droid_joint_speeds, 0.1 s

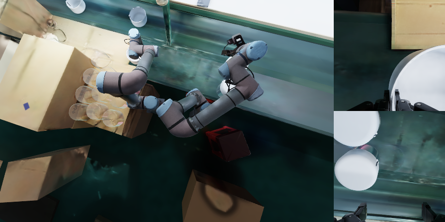R joints 45 -127 111 -93 -71 -41, 367 -291 411, 46 0 -89, 2 100 1, 87. L joints 93 -85 120 -126 -87 14, 451 405 99, 0 5 -100, 17 98 5, 10. Camera -112 -1 1208, 6 9 -99, 15 -99 -8

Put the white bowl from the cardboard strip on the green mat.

[0.00, 0.00, 0.00, 0.00, 0.00, 0.00, 0.00, -0.60, -0.38, 0.37, 0.05, 0.00, -0.60, 1.00]
